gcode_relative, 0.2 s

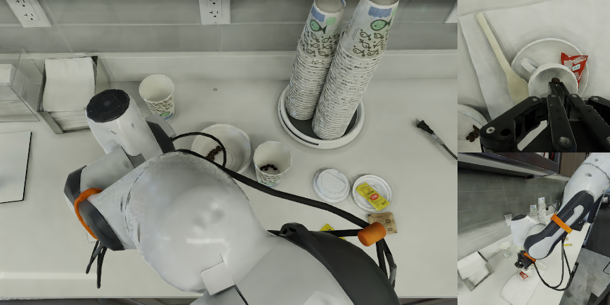R 507 397 62, 1 0 -100, -9 100 0, 8. Camera 204 157 893, 44 7 -89, 14 -99 -1

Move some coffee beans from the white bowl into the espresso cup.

G91 G1 X-0.1 Y-0.2 Z-0.3 A0.0 B0.0 C0.0 S0.0
